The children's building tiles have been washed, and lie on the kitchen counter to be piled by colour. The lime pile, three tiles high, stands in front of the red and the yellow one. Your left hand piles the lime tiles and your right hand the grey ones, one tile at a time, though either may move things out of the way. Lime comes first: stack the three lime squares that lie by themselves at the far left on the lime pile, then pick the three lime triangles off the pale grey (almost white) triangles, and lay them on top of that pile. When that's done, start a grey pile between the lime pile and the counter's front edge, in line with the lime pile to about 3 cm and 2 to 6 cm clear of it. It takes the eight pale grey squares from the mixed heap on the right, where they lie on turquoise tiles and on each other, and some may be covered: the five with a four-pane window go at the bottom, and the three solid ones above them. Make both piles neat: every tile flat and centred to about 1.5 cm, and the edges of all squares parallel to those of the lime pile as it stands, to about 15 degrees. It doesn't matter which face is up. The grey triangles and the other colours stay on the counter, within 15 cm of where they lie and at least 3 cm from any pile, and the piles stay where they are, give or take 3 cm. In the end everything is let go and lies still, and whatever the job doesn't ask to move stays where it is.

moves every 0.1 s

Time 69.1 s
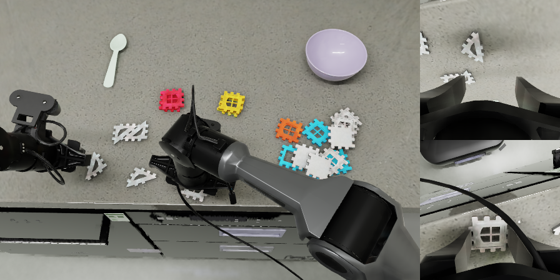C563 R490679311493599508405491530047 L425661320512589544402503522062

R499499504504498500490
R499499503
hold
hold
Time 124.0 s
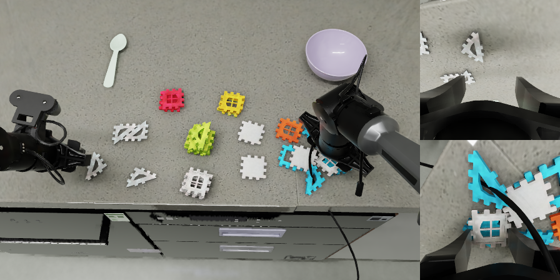C563 R561676322520597514436502577047 L425661320512589544402503522062

R504494498
R509488495
R508480495
R506474495
R502480496
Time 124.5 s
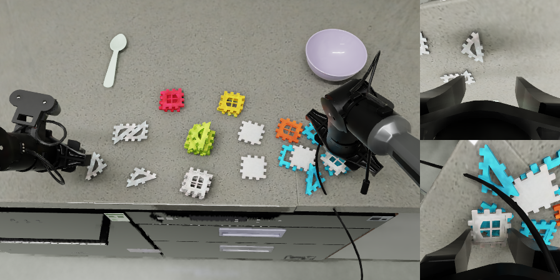C563 R564671321520597513436503577047 L425661320512589544402503522062

R500487499
R499493499
R498495500
R498495500
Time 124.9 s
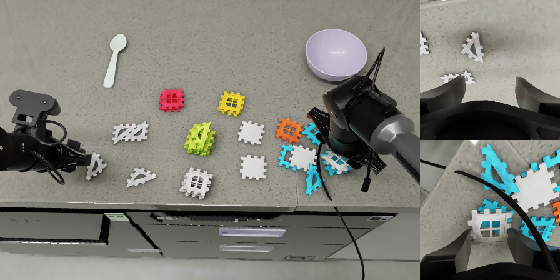C563 R564670321521597513436503577047 L425661320512589544402503522062

R498495500
R498496500
R499498500
hold
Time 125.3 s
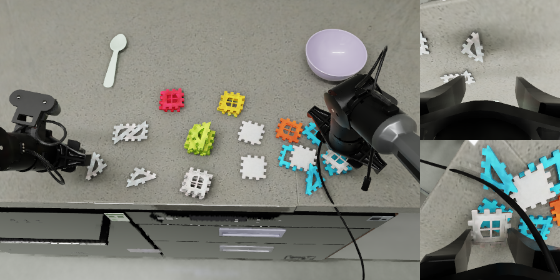C563 R564669321520597514436502577047 L425661320512589544402503522062

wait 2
R488499498500497501490
R477499496499495501490
R457498493496478502490
R442498490493462503490
R439499489490447503490
